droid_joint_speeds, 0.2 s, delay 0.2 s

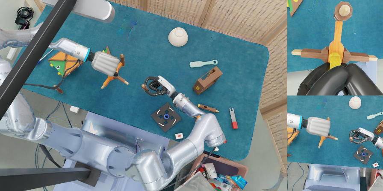R joints 48 -86 -6 -56 -115 75 101, 336 -82 224, -49 83 27, 86 51 -1, 15, tips -19 92 112, -40 105 142, -39 76 93, -50 75 74, -64 75 60. L joints -75 -49 2 -89 136 55 -13, 352 84 261, 2 -1 -100, -15 -99 1, 15, tips 9 97 115, 33 108 146, 30 72 85, 43 79 70, 57 75 56. Camera 7 -193 1224, 28 10 -95, 34 -94 0

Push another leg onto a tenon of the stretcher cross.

[0.02, -0.10, 0.04, -0.06, 0.07, -0.02, 0.01, 1.00, 0.000, 0.000, 0.000, 0.000, 0.000, 0.000, 0.000, 0.000, 0.000, 0.000, 0.000, 0.000, 0.000, 0.000, 0.000, 0.00, 0.00, 0.00, 0.00, 0.00, 0.00, 0.00, 1.00, 0.000, 0.000, 0.000, 0.000, 0.000, 0.000, 0.000, 0.000, 0.000, 0.000, 0.000, 0.000, 0.000, 0.000, 0.000]
